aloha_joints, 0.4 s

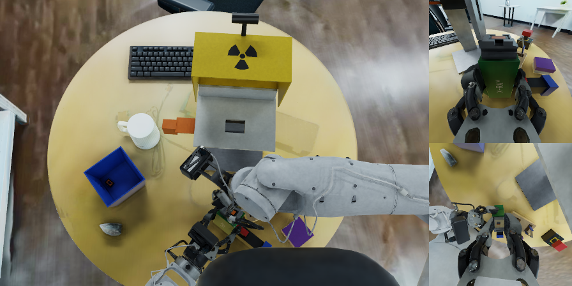R joints 15 -62 -12 -114 15 35 55, 339 27 229, 16 34 -93, 77 -63 -10, 20. L joints 89 -52 -29 -106 71 21 17, 287 5 103, 76 -65 -11, -65 -76 0, 66. Camera 182 41 1030, 33 -1 -94, -2 -100 0
[1.560, -0.915, -0.498, -1.858, 1.236, 0.370, 0.302, 0.55, 0.267, -1.087, -0.206, -1.992, 0.256, 0.603, 0.963, 0.17]

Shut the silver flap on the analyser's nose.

[1.561, -0.914, -0.500, -1.861, 1.234, 0.373, 0.313, 0.25, 0.233, -0.936, -0.273, -2.183, 0.203, 0.638, 0.907, 0.16]
